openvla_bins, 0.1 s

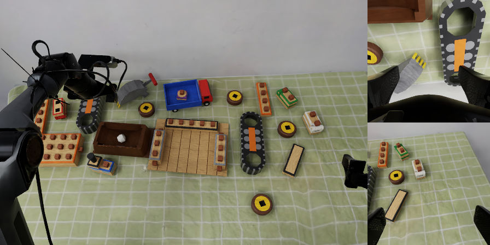R 378 80 528, 13 -31 94, 99 8 -12, 100. L -253 -76 812, 12 22 97, -99 -9 14, 89. Camera 711, -5 -54 -84

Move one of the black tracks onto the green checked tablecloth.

128 128 128 128 128 128 255 123 129 129 128 126 124 228
